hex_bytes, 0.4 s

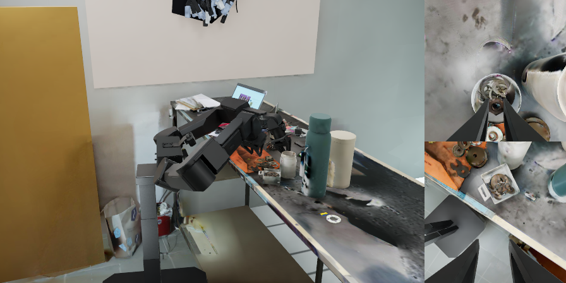R 176 592 1491, 26 90 34, 79 0 -61, 36. L 349 690 1713, 38 90 -20, -46 0 -89, 17. Base. Camera 756, 0 34 94, 100 0 0

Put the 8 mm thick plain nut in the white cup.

800800800800800800A387F87F98138047F9802AD7800800800
